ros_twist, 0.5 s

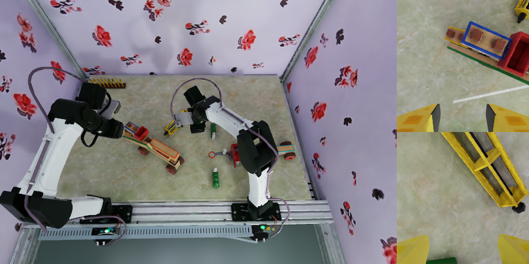R 384 -50 87, 29 21 -93, 93 16 33, 60. L 261 251 229, 29 -7 -95, -20 -98 1, 40. Camera -121 -44 912, 48 -3 -88, -2 -100 2

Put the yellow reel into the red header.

right_twist: {linear: {x: -0.004, y: 0.068, z: -0.016}, angular: {x: -0.09, y: -0.22, z: 0.64}}
right_gripper: {position: 0.059}
left_twist: {linear: {x: 0.000, y: 0.000, z: 0.000}, angular: {x: 0.00, y: 0.00, z: 0.00}}
left_gripper: {position: 0.040}
